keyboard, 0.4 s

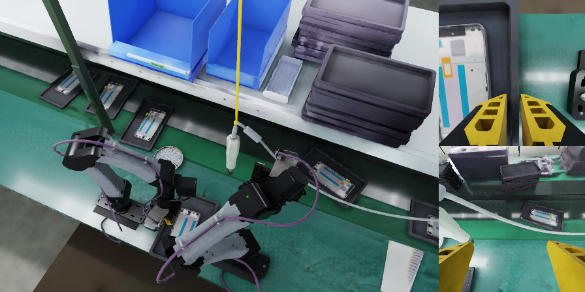R 179 853 477, 30 55 78, 93 2 -37, 93. L -185 1126 438, -9 94 -34, -93 4 36, 13. Camera 1152, 0 83 56, 100 0 0

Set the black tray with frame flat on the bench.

L> f1 x13
